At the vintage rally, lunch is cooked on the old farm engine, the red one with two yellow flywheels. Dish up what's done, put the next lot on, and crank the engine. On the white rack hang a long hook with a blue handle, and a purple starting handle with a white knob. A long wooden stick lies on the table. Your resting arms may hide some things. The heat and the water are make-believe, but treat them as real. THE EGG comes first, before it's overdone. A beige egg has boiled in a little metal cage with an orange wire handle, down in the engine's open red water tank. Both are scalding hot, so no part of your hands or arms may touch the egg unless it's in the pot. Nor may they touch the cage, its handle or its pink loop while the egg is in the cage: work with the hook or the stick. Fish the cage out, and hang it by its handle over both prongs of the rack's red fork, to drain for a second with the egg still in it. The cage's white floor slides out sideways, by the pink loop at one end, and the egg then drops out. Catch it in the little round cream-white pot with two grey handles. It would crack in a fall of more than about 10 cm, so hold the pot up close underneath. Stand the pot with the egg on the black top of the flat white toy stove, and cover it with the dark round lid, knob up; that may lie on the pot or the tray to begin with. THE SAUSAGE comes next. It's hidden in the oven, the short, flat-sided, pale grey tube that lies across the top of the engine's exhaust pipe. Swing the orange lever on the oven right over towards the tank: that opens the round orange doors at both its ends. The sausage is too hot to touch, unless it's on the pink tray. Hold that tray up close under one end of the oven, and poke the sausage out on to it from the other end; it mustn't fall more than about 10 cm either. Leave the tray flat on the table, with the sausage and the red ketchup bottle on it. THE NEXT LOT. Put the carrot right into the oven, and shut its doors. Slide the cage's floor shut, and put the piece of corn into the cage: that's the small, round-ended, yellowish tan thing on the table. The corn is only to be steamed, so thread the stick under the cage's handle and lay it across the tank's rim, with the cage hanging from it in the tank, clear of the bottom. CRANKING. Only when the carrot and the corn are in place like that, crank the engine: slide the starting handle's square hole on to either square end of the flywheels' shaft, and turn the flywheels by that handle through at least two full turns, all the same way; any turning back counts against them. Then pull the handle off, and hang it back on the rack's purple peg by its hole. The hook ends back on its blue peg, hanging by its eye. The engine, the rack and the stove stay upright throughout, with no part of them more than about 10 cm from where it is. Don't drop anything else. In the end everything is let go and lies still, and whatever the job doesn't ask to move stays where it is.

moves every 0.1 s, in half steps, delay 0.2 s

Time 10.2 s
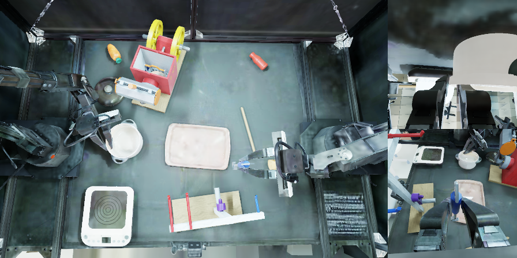C577 R531658265413549501498495600014 L436703278527557422594501534007

R460462548498510501490
R451460560498514501490
R460468546498510501490
R459470544498508501490
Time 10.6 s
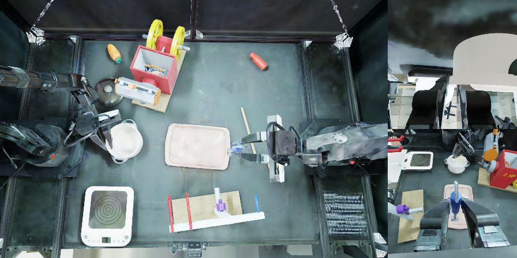C577 R525653275413549507505494600014 L436703278527557422594501534007

R451466548498508501490
R443462557498512501490
R454470545497510503490
R455474547497508503490
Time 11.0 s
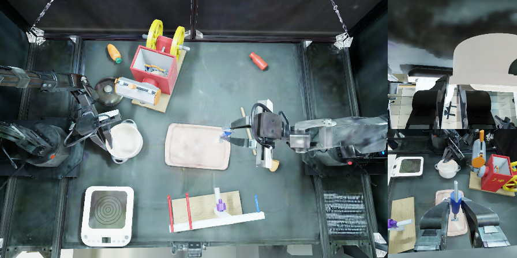C577 R518649284415550513511493599014 L436703278527557422594501534007

R451470550498508501490
R445464563498510501490
R457470548498508501490
R458468550498508504490
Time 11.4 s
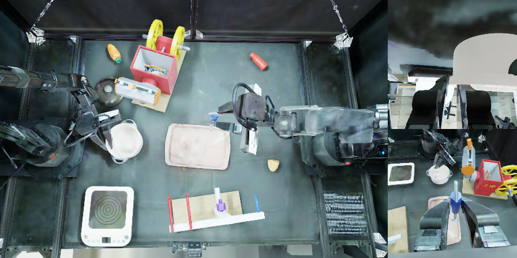C577 R510646292416551517516492598014 L436703278527557422594501534007

R456466554498506504490
R452462565498508504490
R465466555498508504490
R465466552498506507490
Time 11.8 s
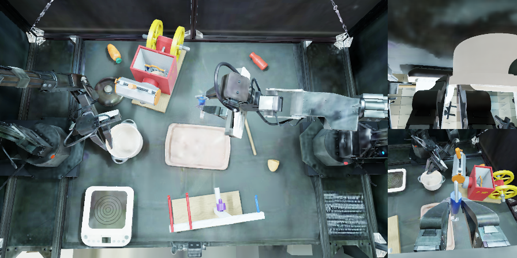C577 R503643302417552521520492598014 L436703278527557422594501534007

R460460556498504507490
R456454569499506508490
R467462555498506507490
R462462552498504507490
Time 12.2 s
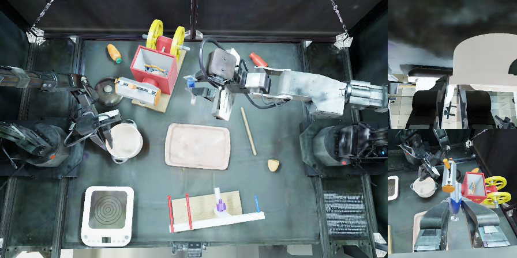C577 R497639311418552524523492597015 L436703278527557422594501534007

R456460557499504508490
R449458564498504510490
R464462550499504508490
R460468548498504510490
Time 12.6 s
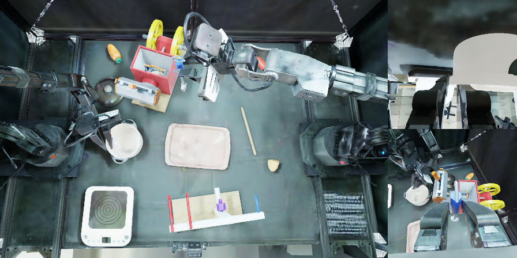C577 R489636321418551525525493596015 L436703278527557422594501534007

R448474550498502510490
R443476557498502510490
R457476545498504510490
R463478537498504510490
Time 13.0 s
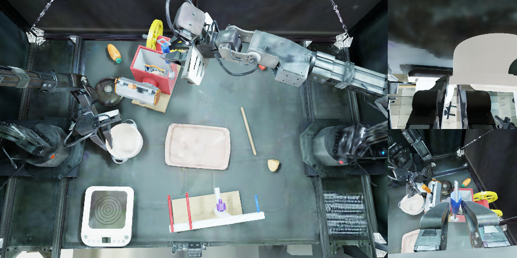C577 R481635330417550526527495596014 L436703278527557422594501534007

R464482532499502508490
R468482531499502508490
R476480527499502508490
R481478524499502508490
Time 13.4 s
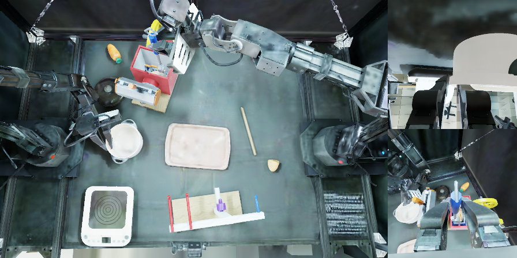C577 R474636336417550526529498596014 L436703278527557422594501534007

R485472520500500510490
R487472516501500507490
R488472517501502507490
R490474516501502507490
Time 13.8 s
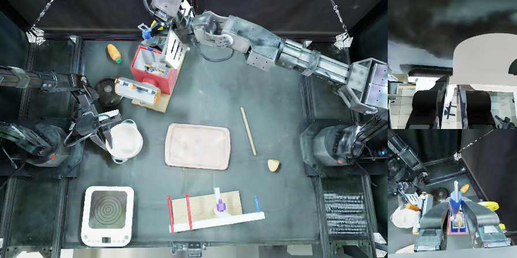C577 R470638339417549526529499596014 L436703278527557422594501534007

R490470516502502509490
R494470515500502510490
R498466510500502510490
R499466506502502509490
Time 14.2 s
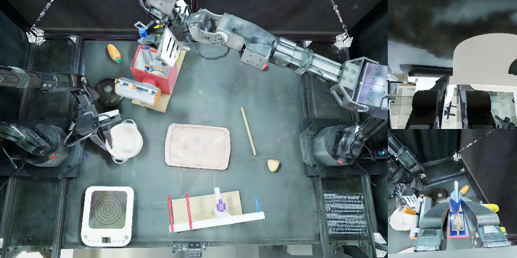C577 R468639341417550526529499596014 L436703278527557422594501534007

R501464507502500509490
R499466506502500509490
R502464506502502509490
R503468503502502506490
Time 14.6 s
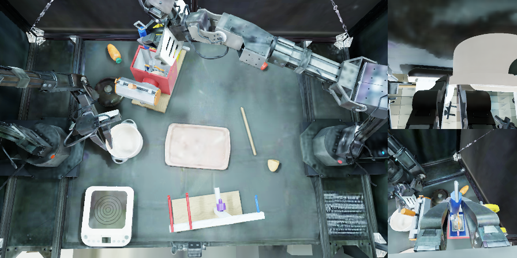C577 R468639342417549526530500596014 L436703278527557422594501534007

R504474502
R504480502
R504484499
R503486500
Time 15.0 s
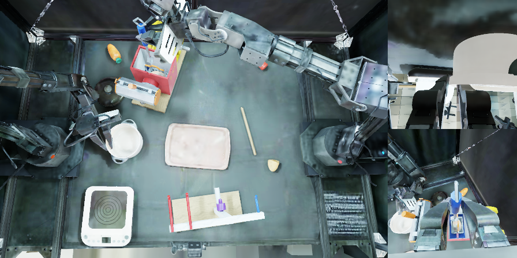C577 R468637342416547527530499595014 L436703278527557422594501534007

R502492499
hold
hold
hold
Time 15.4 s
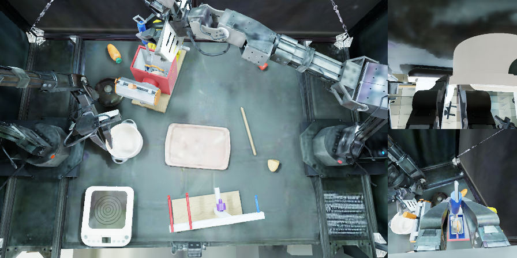C577 R468635342416547527530499595014 L436703278527557422594501534007

R496518493
R493532488498500501490
R494550489
R496564488
R494564487
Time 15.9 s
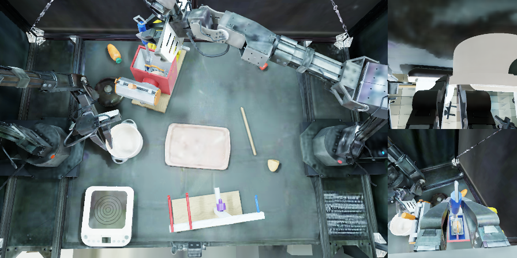C577 R468637343415545528531500595014 L436703278527557422594501534007

R494568487
R496572488
R497578490
R496578493
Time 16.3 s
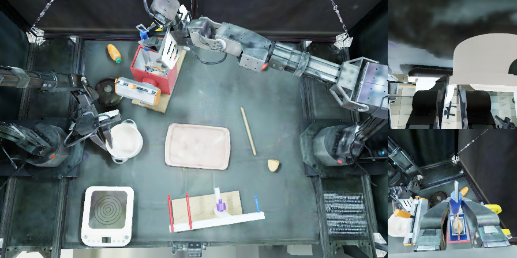C577 R468644343415544528532501595014 L436703278527557422594501534007

R496578495498498494490
R499566506498498494490
R503552513498498494490
R506540521498500494490
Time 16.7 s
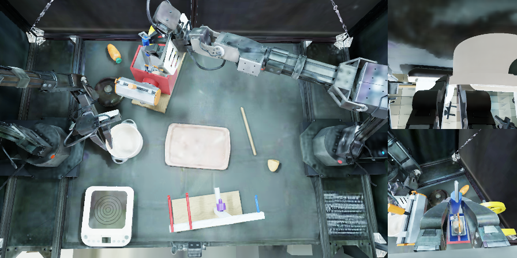C577 R468651342414544528531501595014 L436703278527557422594501534007

R509538526496502493490
R505524519499500493490
R502514509499500493490
R497500503
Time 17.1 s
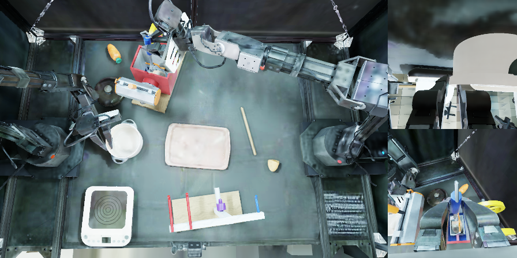C577 R469652345415544527531502595014 L436703278527557422594501534007

R496490498
R496480498
R496474495
R497462497
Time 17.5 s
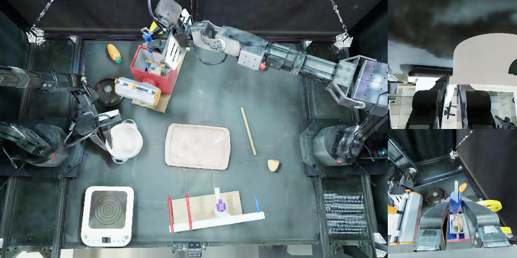C577 R469650346416546528532501595014 L436703278527557422594501534007

R498454494
R500436497
R502420496
R502414496
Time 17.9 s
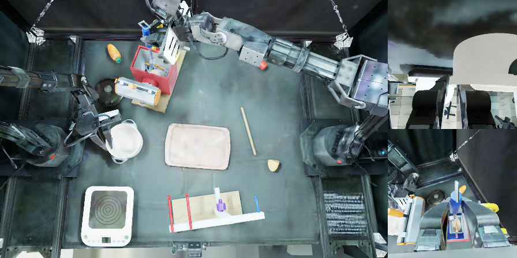C577 R469644346416547527532501595014 L436703278527557422594501534007

R503414500
R503416500
R500424500
R498432504
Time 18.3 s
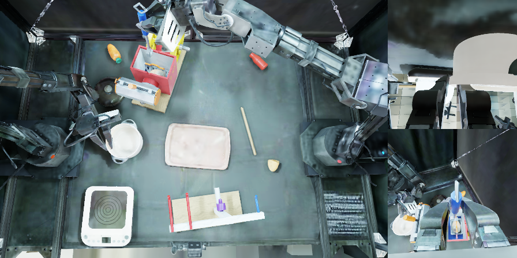C577 R469627345415545527531501595014 L436703278527557422594501534007

R495444504
R495476504
R494506505498500494490
R492524506
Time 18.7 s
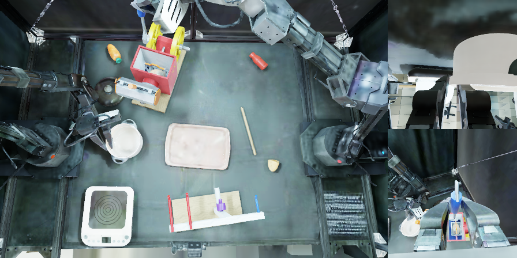C577 R470611345414544527531501595014 L436703278527557422594501534007

R491528508
R489528506
R489526506
R494520505
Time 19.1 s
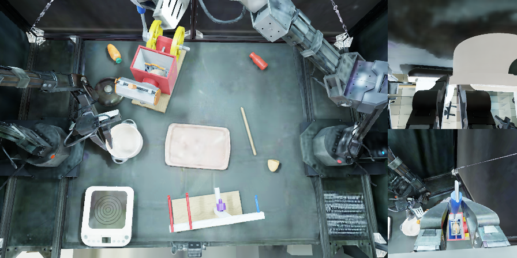C577 R470609345415545527531501595014 L436703278527557422594501534007

R497514503
R499504498
R499504498
R499504498
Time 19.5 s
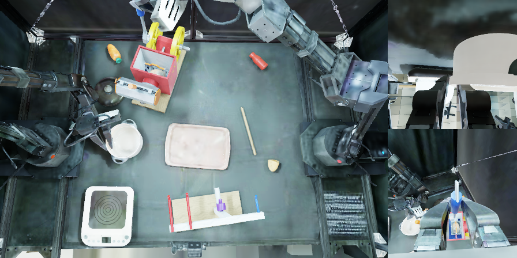C577 R469612345415546527531501595014 L436703278527557422594501534007

R499504498
R498504501
R498504501
R499504498
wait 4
R499526493 L500484500
R495558484503498500490 L500466500
R496546483 L500464500
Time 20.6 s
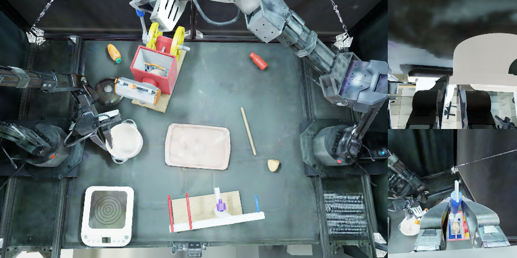C577 R469614346416547527531501595014 L436703278527557422594501534007

R497542477505496503490 L500460500
R500546474504496505490 L503454503
R499540477 L505460506
R499538483 L506474508
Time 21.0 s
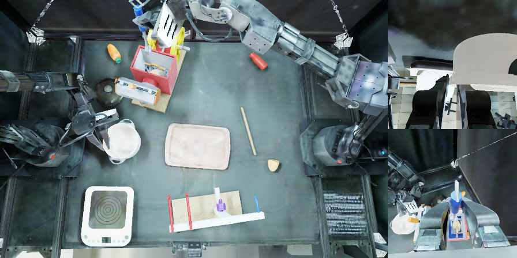C577 R468627345417548527531501595014 L435698277527556422594502534007

R499542483 L506486508
R500548487 L509492508
R500546490 L509494508
R499542493 L508494509
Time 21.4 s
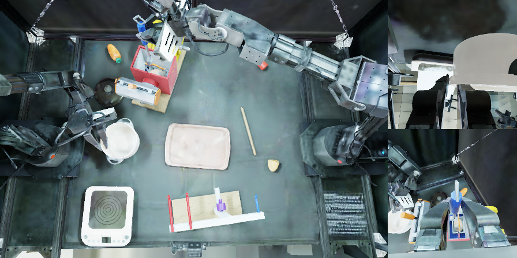C577 R468639343416548527531501595014 L435694277526556422594502533007

R501534492 L508494509
R499528493 L507494505
R497520490 L504498505
R498518491 L503498503
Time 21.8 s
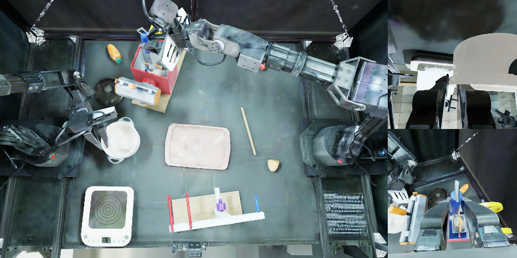C577 R468648343416547527531500595014 L435694278527557422594501534007

R498514491
R498512491
R498510494
R496514493
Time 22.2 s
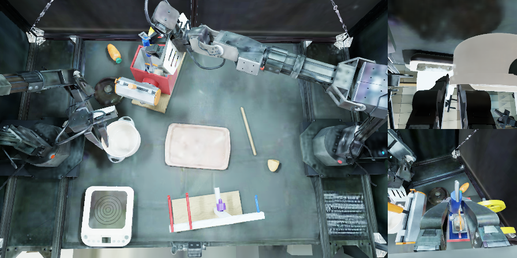C577 R468652343416546527531500595014 L436694278527557422594501534007

R496518495
R496520495
R496518495
R498512494
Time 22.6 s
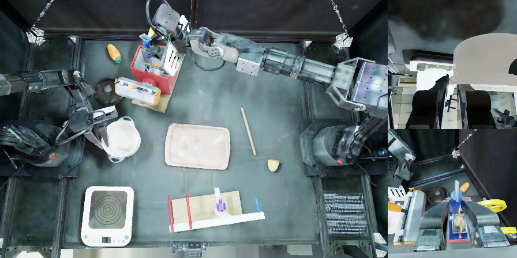C577 R468653343415546527531500595014 L436694278527557422594501534007

R496506493
R496504493
R496506493
R496506495
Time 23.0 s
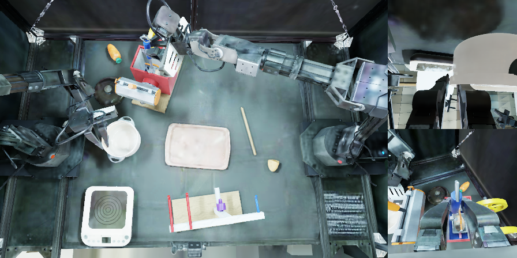C577 R468654343415546528531501595014 L436694278527557422594501534007

R498504494
R497500497
hold
hold
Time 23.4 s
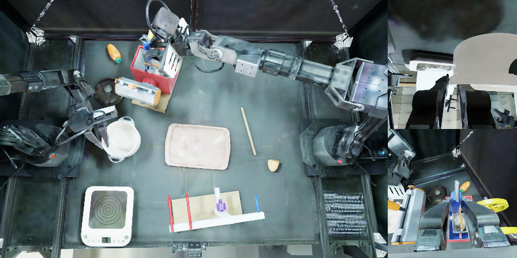C577 R468655342415546527531500595014 L436694278527557422594501534007

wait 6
R502500509
R502500519
R505500525500498500490
R507494531
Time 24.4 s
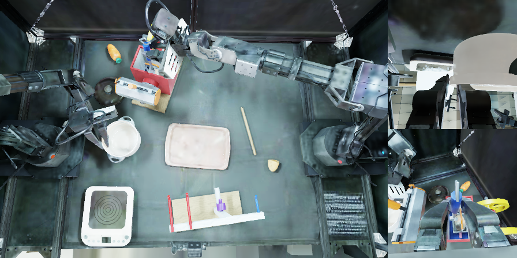C577 R468656342415546526529499596014 L436694278527557422594501534007

R508492535
R507488533
R503490523
R503488516
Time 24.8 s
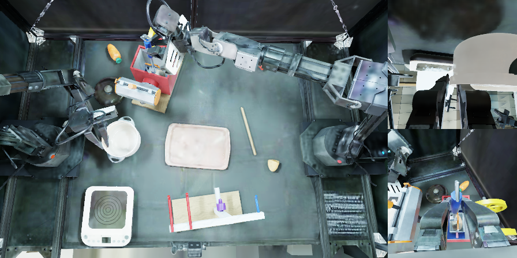C577 R469656345415547525528499596014 L436694278527557422594501534007

R503490513
R502488509
R502484512
R503478510
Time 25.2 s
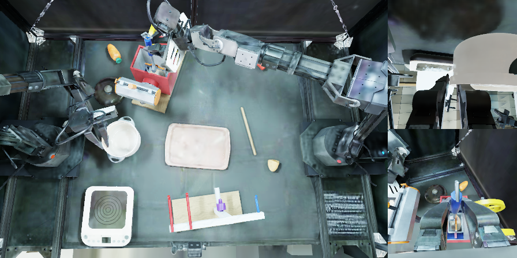C577 R469656346415547525528499596014 L436694278527557422594501534007

R503476510
R504474507
R504468507
R504464507
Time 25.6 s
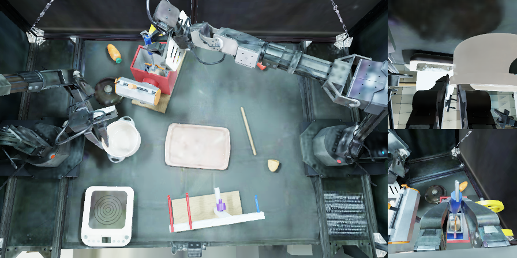C577 R469655346415547525528499596014 L436694278527557422594501534007

R504458507
R505456506
R504452505
R503450503
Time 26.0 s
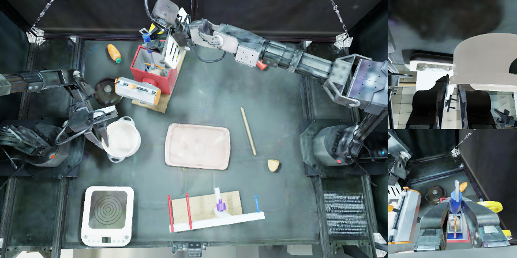C577 R468653346416548525528499596014 L436694278527557422594501534007

R504454505
R505462503
R504466502
R505466503
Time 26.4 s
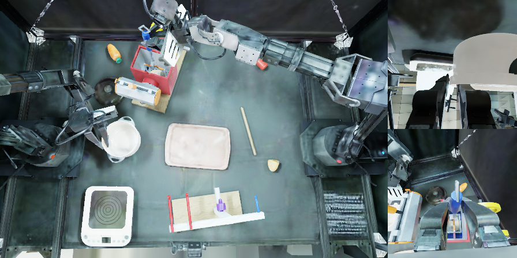C577 R468650347416549525528499596014 L436694278527557422594501534007

R504466502
R504466505
R504470502
R504478505
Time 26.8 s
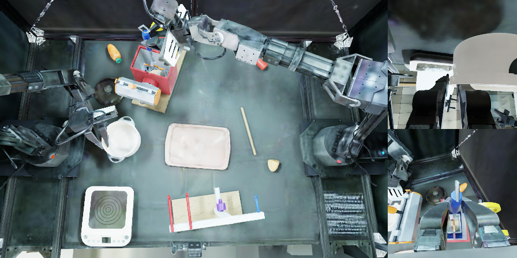C577 R468649347416548525528499596014 L436694278527557422594501534007

R501490502
R501496502
R501496502
hold
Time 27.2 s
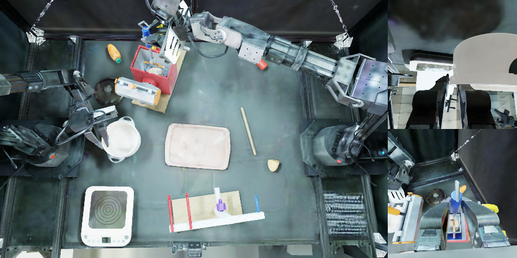C577 R469646347415547525529500596014 L436694278527557422594501534007

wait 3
R499498498
R497494497
R496490495
R496484495
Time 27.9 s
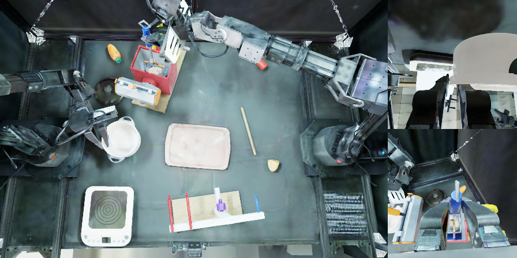C577 R469646347415546526529500596014 L436694278527557422594501534007

R495480491
R495474491500500497490
R494462487
R494456487
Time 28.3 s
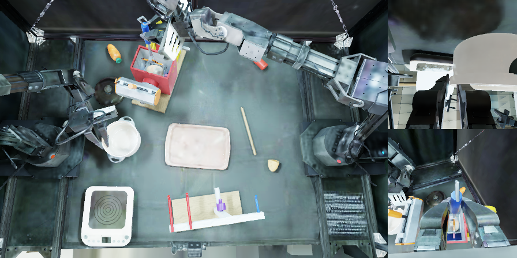C577 R469642348415546527530500595014 L436694278527557422594501534007

R494438487
R494426487
R496424488500498497490
R495430491
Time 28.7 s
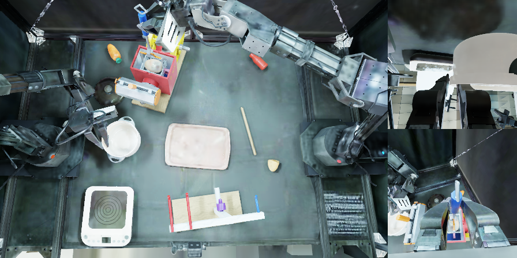C577 R469631347415546527530499595014 L436694278527557422594501534007

R494442489499498493490
R490446485499498493490
R500446469499496493490
R508450452498494494490
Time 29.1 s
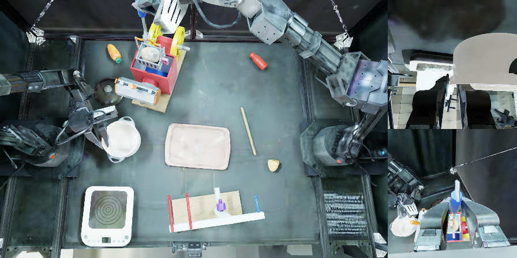C577 R470613347415544528531499595015 L436694278527557422594501534007

R516456431498490494490
R519460415498488494490
R520468414498488494490
R527456413502488499490
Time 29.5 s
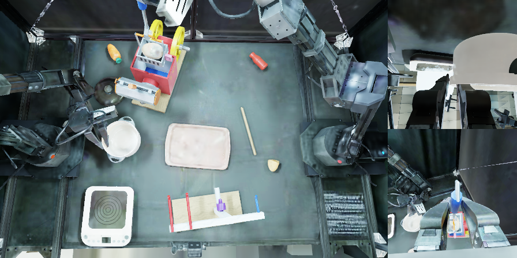C577 R472601339415546525528499596015 L436694278527557422594501534007

R525466426502490499490
R519484425499490496490
R515500423498490494490
R511506424498490494490
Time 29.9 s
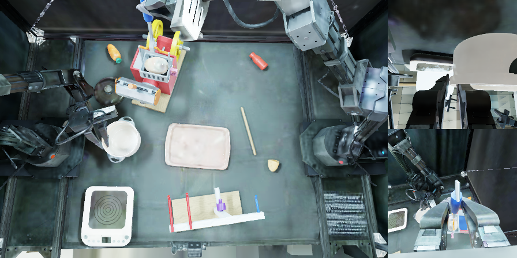C577 R477591326413545520522499598015 L436694278527557422594501534007

R507512417499490496490
R503522415499490496490
R500526418501488494490
R498534419501488494490
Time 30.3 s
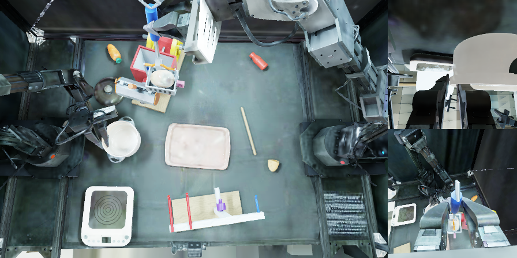C577 R481589313412545515517499599015 L436694278527557422594501534007

R498540419501488494490
R498540422499490496490
R500546420499488493490
R501544416501488494490
